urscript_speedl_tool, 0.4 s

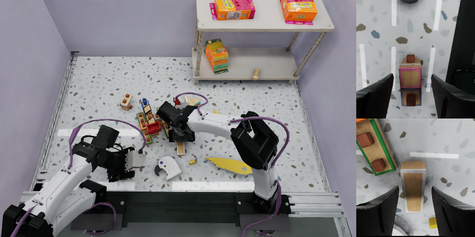R 19 933 425, -1 94 34, 100 -1 5, 49. L -193 908 282, 51 86 4, 8 0 -100, 59. Camera 961, 0 87 49, 100 -1 0

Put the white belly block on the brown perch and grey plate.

speedl(in_tool([-0.001, -0.001, 0.000, 0.00, 0.00, 0.00]), a=5) # right
rq_move(112) # right
speedl(in_tool([-0.002, 0.001, 0.009, 0.00, 0.00, 0.00]), a=5) # left
rq_move(79) # left
